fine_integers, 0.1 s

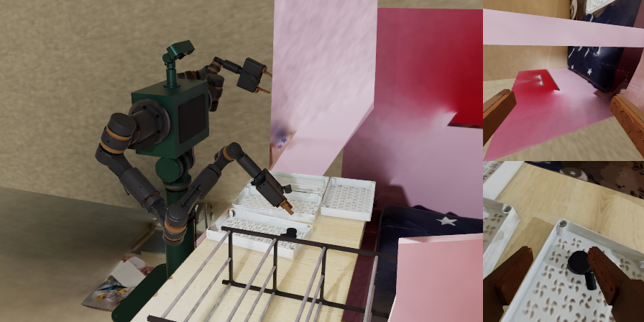R 543 -216 96, 66 17 -74, 32 -95 7, 44. L 254 497 373, 94 1 -35, -35 2 -94, 72. Camera 897 -1678 814, -32 88 -34, 94 34 0
54284,-21644,9581,-28328,-5021,-11198,4417,25432,49720,37250,-14484,14724,-9951,7200

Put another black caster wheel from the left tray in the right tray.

54248,-21321,9474,-28355,-4885,-11086,4340,25432,49720,37250,-14475,14735,-9936,7114
